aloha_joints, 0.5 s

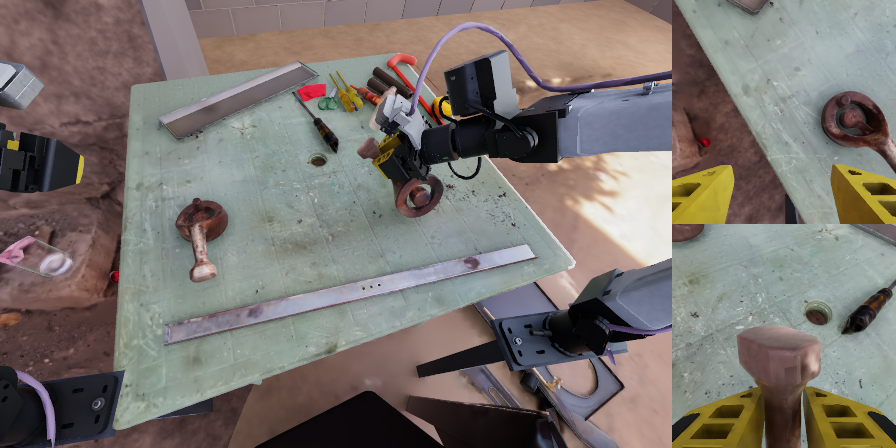R joints 31 89 49 -1 -22 -30, 321 -134 119, 41 68 -61, 90 -40 17, 21. L joints -11 61 58 -52 5 7, 269 330 198, 54 -20 -82, -35 -94 1, 55. Camera -35 17 481, 52 -12 -85, -14 -99 6
[-0.200, 1.067, 1.018, -0.909, 0.094, 0.122, 0.59, 0.543, 1.545, 0.856, -0.025, -0.377, -0.517, 0.22]

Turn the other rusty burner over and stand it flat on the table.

[-0.228, 1.202, 1.078, -0.882, 0.313, -0.021, 0.59, 0.586, 1.577, 0.827, 0.302, -0.554, -0.837, 0.00]
